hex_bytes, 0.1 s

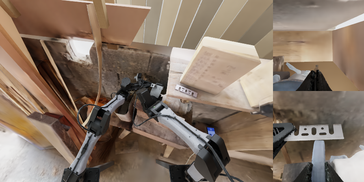R 130 611 339, 34 53 78, 92 -3 -39, 15. L 112 646 431, 98 -6 17, -6 -100 -1, 4. Camera 785, 1 87 50, 100 -1 0

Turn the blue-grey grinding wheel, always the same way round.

7BE7FF7B67FB7DD800DA08008068057F57F47FBFFF
